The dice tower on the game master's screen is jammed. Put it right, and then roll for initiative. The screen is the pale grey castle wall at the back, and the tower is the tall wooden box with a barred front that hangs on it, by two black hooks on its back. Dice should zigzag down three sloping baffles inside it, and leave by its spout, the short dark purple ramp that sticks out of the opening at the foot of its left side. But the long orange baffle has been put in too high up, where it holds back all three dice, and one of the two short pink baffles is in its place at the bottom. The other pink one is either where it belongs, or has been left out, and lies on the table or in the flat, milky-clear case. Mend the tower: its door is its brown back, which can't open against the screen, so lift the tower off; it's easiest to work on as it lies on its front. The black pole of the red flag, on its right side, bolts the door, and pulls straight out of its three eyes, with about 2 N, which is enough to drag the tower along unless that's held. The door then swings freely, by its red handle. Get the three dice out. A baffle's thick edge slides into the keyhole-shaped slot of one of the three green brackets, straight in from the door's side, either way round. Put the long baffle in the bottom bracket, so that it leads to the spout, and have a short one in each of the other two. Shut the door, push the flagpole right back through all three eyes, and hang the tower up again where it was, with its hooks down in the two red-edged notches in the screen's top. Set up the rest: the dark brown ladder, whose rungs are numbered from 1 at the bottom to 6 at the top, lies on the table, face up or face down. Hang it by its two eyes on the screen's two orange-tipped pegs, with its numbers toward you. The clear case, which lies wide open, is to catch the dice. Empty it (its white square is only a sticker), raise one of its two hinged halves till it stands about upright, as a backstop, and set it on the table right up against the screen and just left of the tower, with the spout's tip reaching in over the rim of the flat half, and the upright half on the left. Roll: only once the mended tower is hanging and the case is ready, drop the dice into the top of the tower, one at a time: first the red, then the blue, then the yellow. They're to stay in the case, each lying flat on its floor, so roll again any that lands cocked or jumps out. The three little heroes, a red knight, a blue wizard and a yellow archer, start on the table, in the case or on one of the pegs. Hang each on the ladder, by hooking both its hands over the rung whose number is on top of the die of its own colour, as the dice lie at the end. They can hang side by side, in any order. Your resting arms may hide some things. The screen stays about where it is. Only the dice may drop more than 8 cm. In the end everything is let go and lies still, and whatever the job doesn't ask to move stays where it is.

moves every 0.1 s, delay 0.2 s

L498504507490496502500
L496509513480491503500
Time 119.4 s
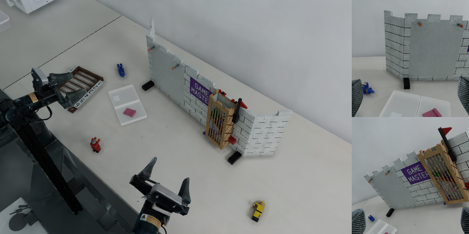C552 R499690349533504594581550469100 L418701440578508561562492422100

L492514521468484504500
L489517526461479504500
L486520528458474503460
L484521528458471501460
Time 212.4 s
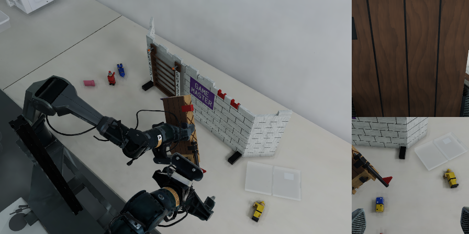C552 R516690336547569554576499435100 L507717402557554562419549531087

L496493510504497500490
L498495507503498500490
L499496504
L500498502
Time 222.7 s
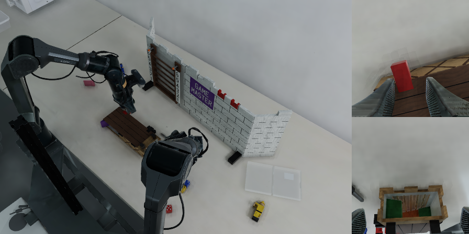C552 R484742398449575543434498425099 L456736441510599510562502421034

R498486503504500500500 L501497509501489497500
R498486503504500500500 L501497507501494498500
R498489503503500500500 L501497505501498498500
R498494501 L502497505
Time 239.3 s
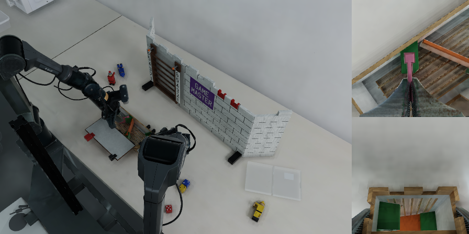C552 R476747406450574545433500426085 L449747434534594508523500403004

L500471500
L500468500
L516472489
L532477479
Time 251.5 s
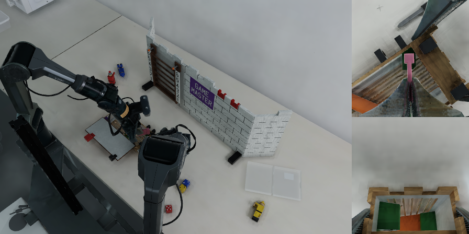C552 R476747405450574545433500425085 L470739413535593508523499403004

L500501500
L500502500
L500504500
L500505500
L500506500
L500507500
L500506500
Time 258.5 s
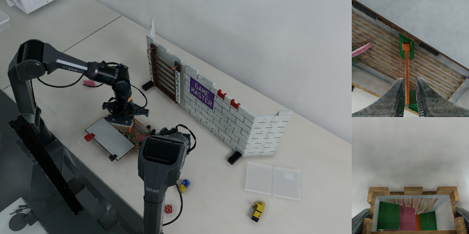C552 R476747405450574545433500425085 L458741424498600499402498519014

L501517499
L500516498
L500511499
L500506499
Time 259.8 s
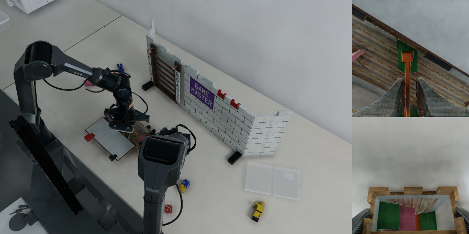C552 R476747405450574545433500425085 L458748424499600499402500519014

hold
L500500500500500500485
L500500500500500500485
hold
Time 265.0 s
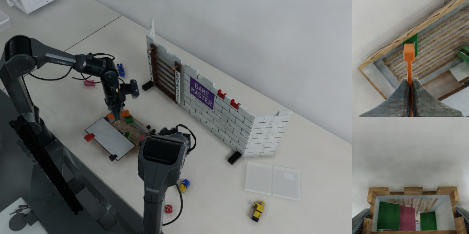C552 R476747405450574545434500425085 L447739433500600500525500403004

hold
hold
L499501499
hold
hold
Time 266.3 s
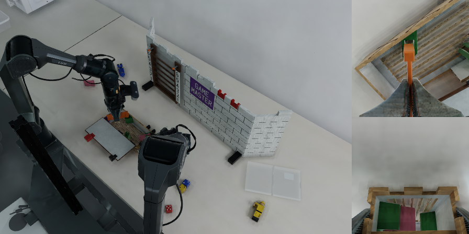C552 R476747405450574545434500425085 L447740433499600499523500403004

hold
hold
hold
hold
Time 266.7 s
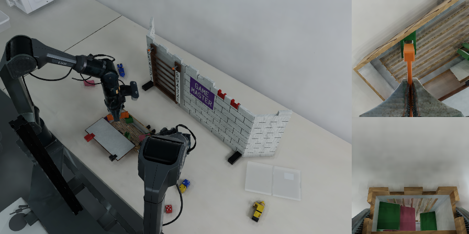C552 R476747405450574545434500425085 L447740433500600499524499403004

L501499500
L501499499
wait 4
L501501500
L501502500
L501505501
L502508501
L501506500
L500506500
L499505500
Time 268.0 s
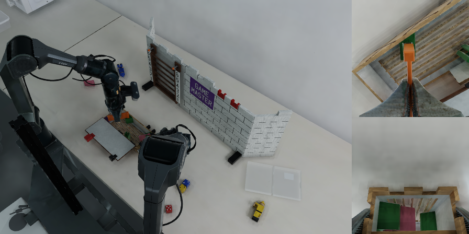C552 R476747405450574545434500425085 L447741433500600499523499403004

L499504500
L499504499
L499505499
L499504500
L500504500
L500501499
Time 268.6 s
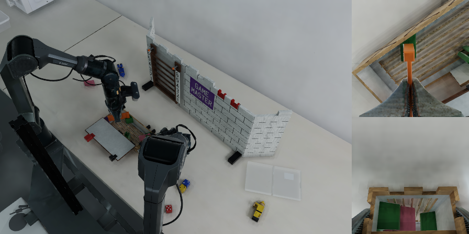C552 R476747405450574545434500425085 L447742433500600499524499403004

L500498500
L500497500
L500497500
L500498500
L500498500
L500498500
L500498500
L501498500
hold
L501506500
L501513500
L500518500
L500522500
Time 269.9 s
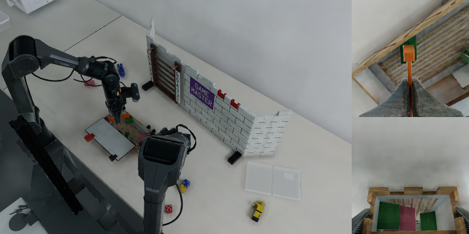C552 R476747405450574545434500425085 L447743433500600499524499403004

L500517500
L500511499
L500507499
L500506499
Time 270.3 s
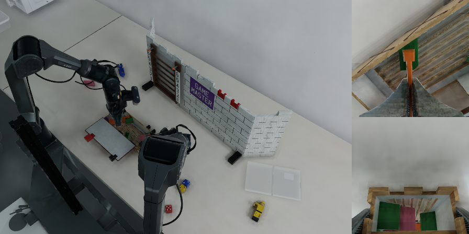C552 R476747405450574545434500425085 L447747433500600499523499403004

L500506500
L500506499
L500505499
L500503500
hold
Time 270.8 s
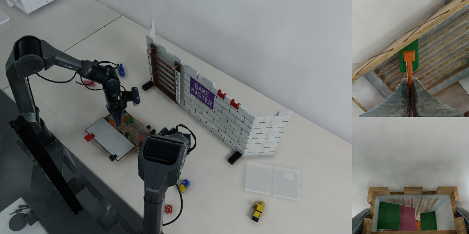C552 R476747405450574545434500425085 L447748433500600499523499403004

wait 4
L500501500500500500514
L500501500500500500512
L500501500500500500508
L499498501
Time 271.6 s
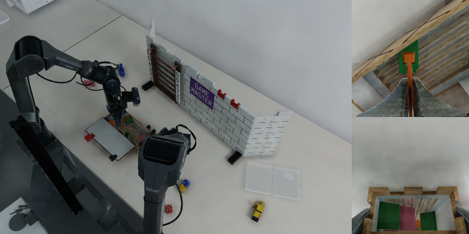C552 R476747405450574545434500425085 L448749433500600499523499403014

L498497501
L498497501
L498483501
L498470502
L494464518501501500523
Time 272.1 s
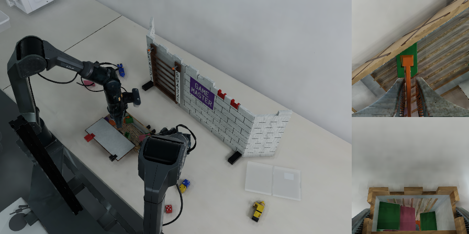C552 R476747405450574545434500425085 L448748433500600499523499403014

L491465534501503500523
L481476555502505500513
L473484568502508500500
L463489573502509500500
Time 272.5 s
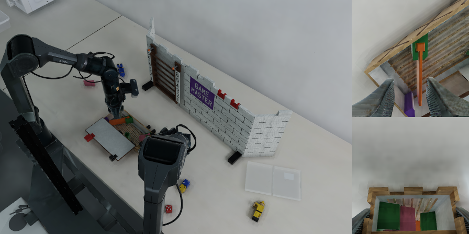C552 R476747405450574545434500425085 L445739440501600498522498403036

L458491572502510500500
L450493566502510501500
L445494562501510502500
L443495553500510502500
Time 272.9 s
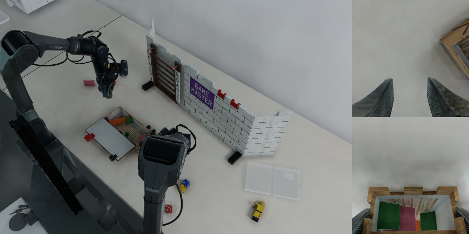C552 R476747405450574545434500425085 L432736464502600500514500401037

L444495546500509502500
L450496534500508502500
L456497527500506502500
L466497518500505502500
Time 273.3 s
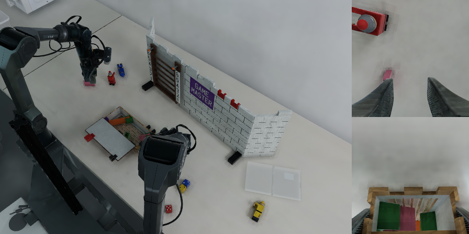C552 R476747405450574545434500425085 L415735480501600501506501400037

L474498513499504501500
L484498508499503501500
L491498504
L496499502
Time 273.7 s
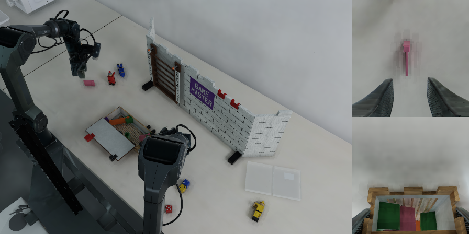C552 R476747405450574545434500425085 L406734484501600501501501400037

L497499501
L497499501
L497499501
L498499501
L498499501
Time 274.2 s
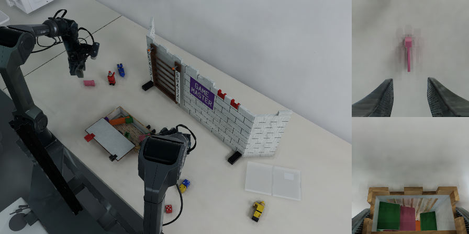C552 R476747405450574545434500425085 L405734485500600500501500400037

hold
hold
hold
hold
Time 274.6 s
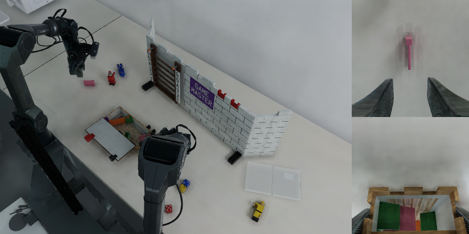C552 R476747405450574545434500425085 L405734485500600500501500400037

L503513500
L506526501500502500500
L506534501
L505536501
L505530500
L504524500
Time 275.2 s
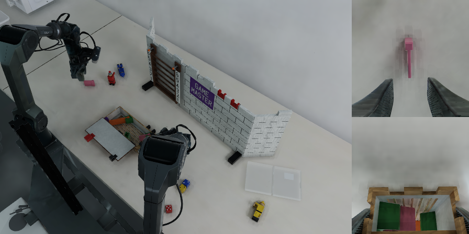C552 R476747405450574545434500425085 L405743485499600498500498400037

L504515500
L503508499
L503504499
L503503498
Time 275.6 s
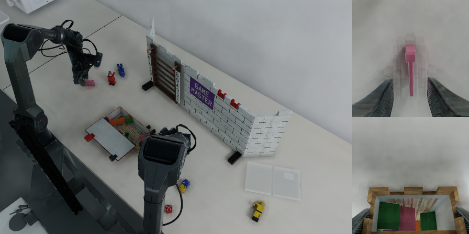C552 R476747405450574545434500425085 L405748485499600499500499400037

L503502498
L503502498
L502502499
hold
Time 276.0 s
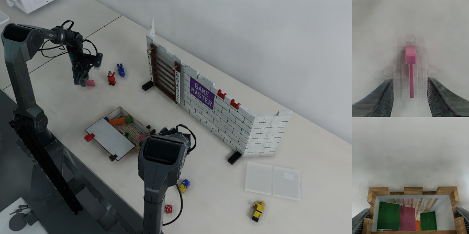C552 R476747405450574545434500425085 L405748485499600499500499400037

hold
hold
hold
L501500500500500500463
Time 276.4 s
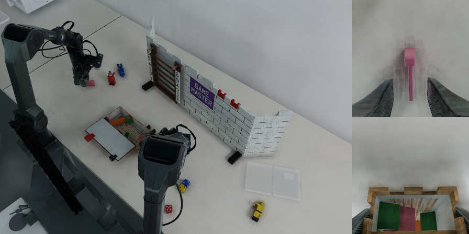C552 R476747405450574545434500425085 L406749485500600500499500400037

L501500500500500500463
L500500500500500500477
hold
hold
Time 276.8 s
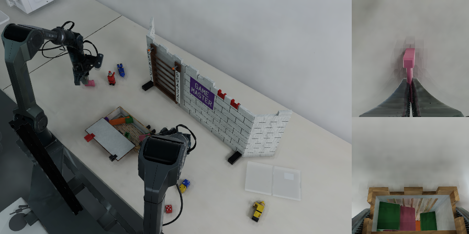C552 R476747405450574545434500425085 L406749485500600500499500400003

hold
L500486499
L500472499
L516464493500510500498
L532461488501520500498
L551472475501535500498
L562481465501544500498
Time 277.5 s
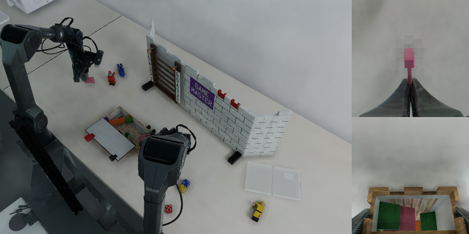C552 R476747405450574545434500425085 L410741483500600500491500400003

L565487456500549500498
L565489451501551500498
L560488445501551500498
L556488440501551499498
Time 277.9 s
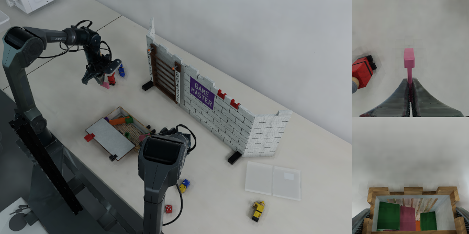C552 R476747405450574545434500425085 L431738470500600500442500419003

L548488436501550499498
L543489433501550499498
L535489434500546499498
L529489436500543500498
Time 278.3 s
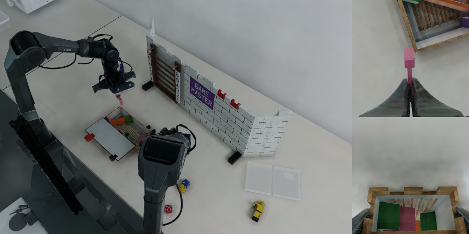C552 R476747405450574545434500425085 L449736449501600501407501464003

L520490446500536500498
L515490454500530499498
L509494468500520499498
L506497477500513499498
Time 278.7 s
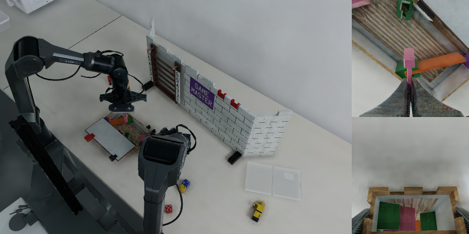C552 R476747405450574545434500425085 L457735430501600500400501508003

L504500486500506499498
L503504491
L502503495
L501502497
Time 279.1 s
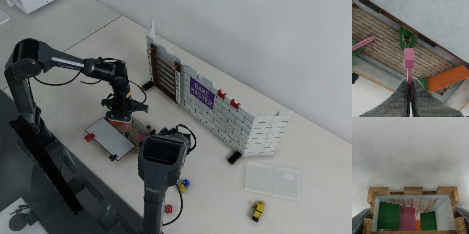C552 R476747405450574545434500425085 L458735424501600500402501519003

hold
hold
hold
L498503497
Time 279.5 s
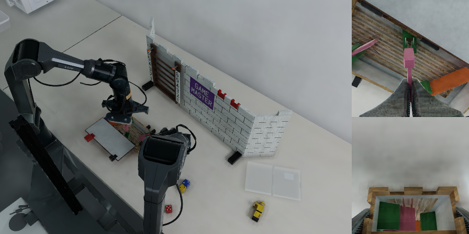C552 R476747405450574545434500425085 L459736424502600500402502520003

L497505496
L497506495
L498506495
L500507497
L500507498
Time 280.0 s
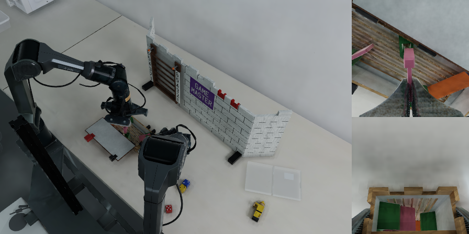C552 R476747405450574545434500425085 L457738422501600500402501520003

L501505499
L501502500
hold
hold
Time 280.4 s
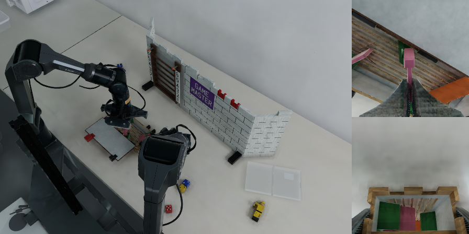C552 R476747405450574545434500425085 L457739422501600500402501520003

hold
L501500501
L501501502
L502501503
L503500503
L502500502
L502499502
L502498502
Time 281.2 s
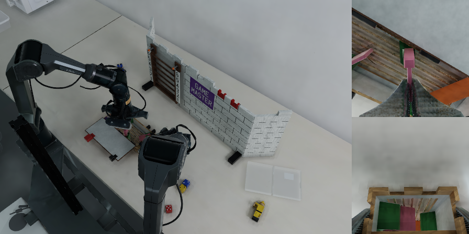C552 R476747405450574545434500425085 L458740422501600500402501520004

L502499502
L502499502
L502499502
L502498502
L502499501
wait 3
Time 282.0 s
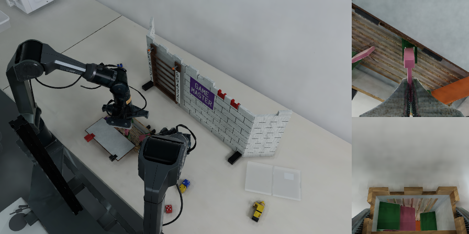C552 R476747405450574545434500425085 L458740422502600500402502519004

L499499500
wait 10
L498499499
L498499497
L498499498
L498500498
L497501498
L497501498
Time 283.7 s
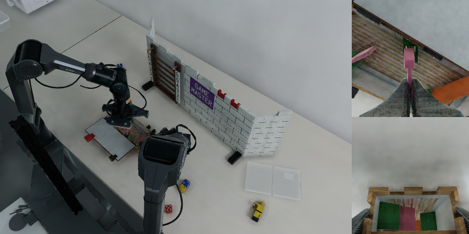C552 R476747405450574545434500425085 L458739422502600500402502519004

L497501498
L498501499
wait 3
L500501499
L501502499
L501503499
L501504500
L501506500
L501508500
L502508500
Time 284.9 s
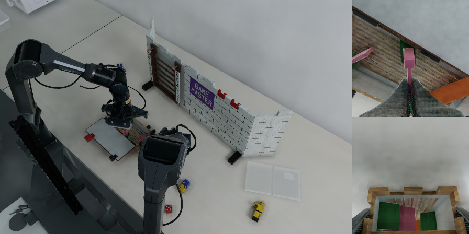C552 R476747405450574545434500425085 L458740422501600500402501519004

L502507500
L501506500
L501506500
L501506500
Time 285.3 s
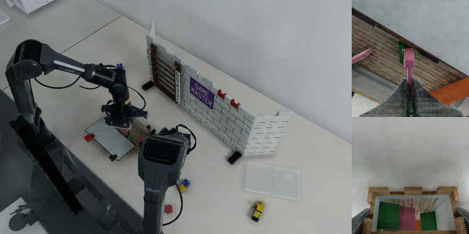C552 R476747405450574545434500425085 L457740422502600500402502519004

L502506500
L501506500
L501506500
L501505500
L502505500
L502505500
L501505500
L501505500
L501498500
L501491500
L500484505
L501478510
L501481509
L501486507
L501493502
L502497498
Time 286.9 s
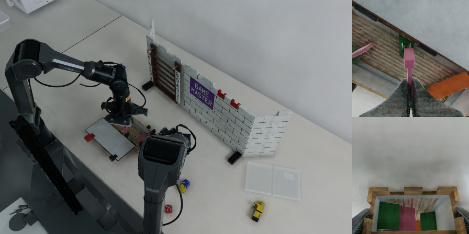C552 R476747405450574545434500425085 L458738423501600500402501519004

L502497499
L502496500
L501496500
L501496500
L501496500
L501496500
L501496500
L501497500
L502497500
L501497500
L501498500
L501498501
hold
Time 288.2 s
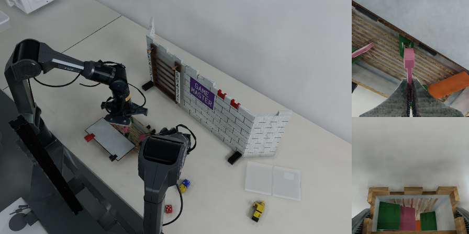C552 R476747405450574545434500425085 L458737423501600500402501519004

hold
L501502499
L501504497500499501498
L501507497
L501509498
L501509499
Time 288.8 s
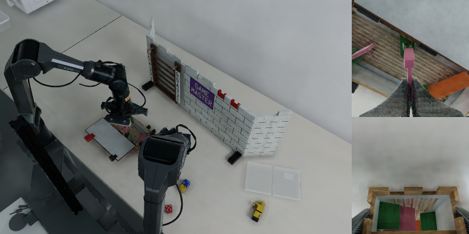C552 R476747405450574545434500425085 L458737422501600500402501519004

L499508500
L498507500
L498506500
L497506500
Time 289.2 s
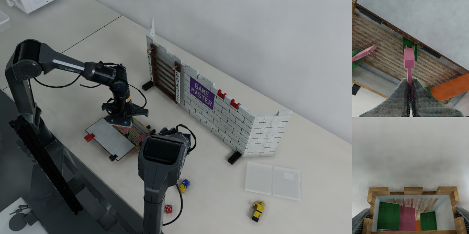C552 R476747405450574545434500425085 L459738422502600500402502519004

L497506500
L498505500
L498504500
L499502500
hold
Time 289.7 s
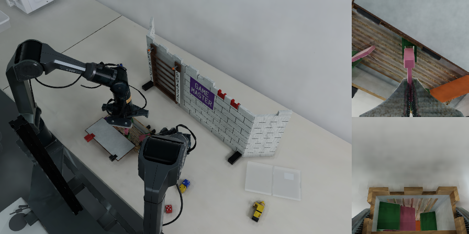C552 R476747405450574545434500425085 L458739422501600500402501518004

hold
hold
L500501500
L501501500
L501501500
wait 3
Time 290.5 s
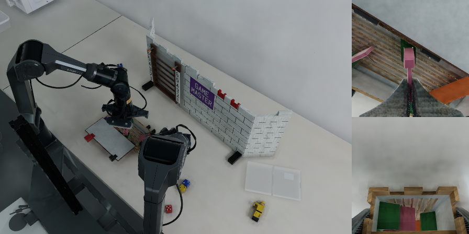C552 R476747405450574545434500425085 L458740422500600499402500518004

hold
L501501500
L501501499
L501502499
L500503500
L500505500
L500507500
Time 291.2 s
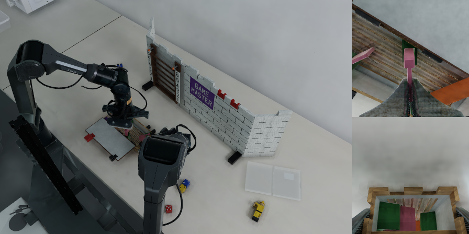C552 R476747405450574545434500425085 L458740422500600500402500518004

L500506500
L500506500
L500506500
L500506500
L500506500
L500505500
hold
L500497499
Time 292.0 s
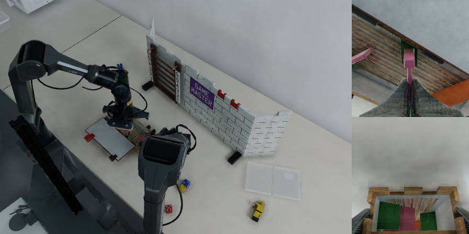C552 R476747405450574545434500425085 L458743422500600500402500519004

L500496499
L500497500
L500497500
L501497500
L501497500
L501497500
L501497500
L501498500
L501498500
L501506500
L501513500
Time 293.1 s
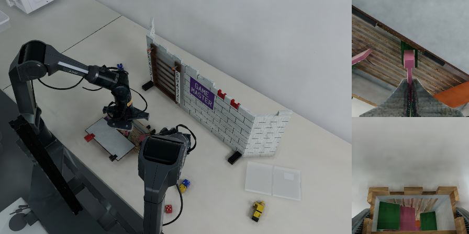C552 R476747405450574545434500425085 L458742422500600500402500519004

L501518500
L500523500
L500520500
L500514500
L500509500
L500508500
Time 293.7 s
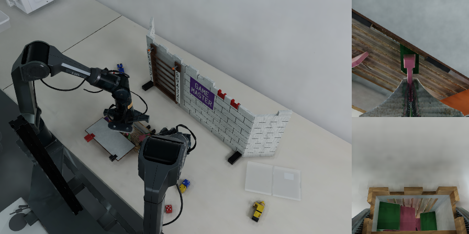C552 R476747405450574545434500425085 L458746422500600500402500518004

L500508500
L500506500
L500504500
L500503500
